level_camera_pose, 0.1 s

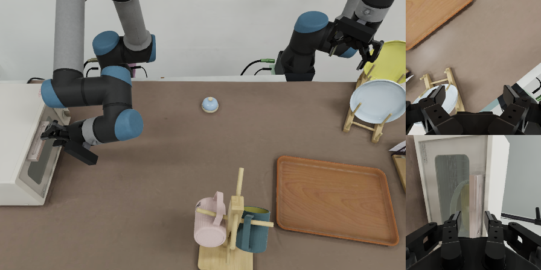R -433 724 458, -90 42 10, -43 -90 -1, 36. L 444 608 681, 2 100 -1, -73 2 68, 85. Camera 918, 1 83 55, 100 -1 0
R392681365410542510457410499036 L611652420502600499427502568085

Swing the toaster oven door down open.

R385683365410542511458409499036
